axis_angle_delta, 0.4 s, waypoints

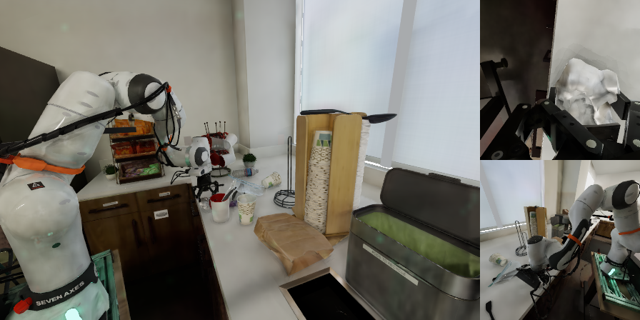R 524 320 30, 0 -1 -100, 98 -18 0, 70. Camera 138 -567 512, 55 79 -27, 81 -58 -6

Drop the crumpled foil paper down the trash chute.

position: 2.9 0.2 6.1; rotation: 0.91 -0.04 -0.40 0.3; gripper: 3.0
